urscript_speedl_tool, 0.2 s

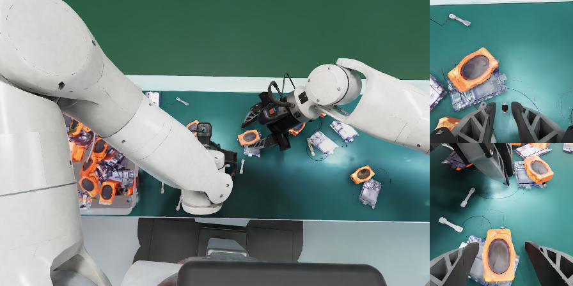R 94 733 210, -61 77 -20, -32 0 95, 53. L -24 738 179, 1 88 47, 100 0 -2, 18. Camera 757, 0 97 25, 100 0 0

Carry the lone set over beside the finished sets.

speedl(in_tool([-0.003, 0.002, 0.007, 0.00, 0.00, 0.00]), a=5) # right
rq_move(195) # right
speedl(in_tool([0.000, 0.000, 0.000, 0.00, 0.00, 0.00]), a=5) # left
rq_move(198) # left
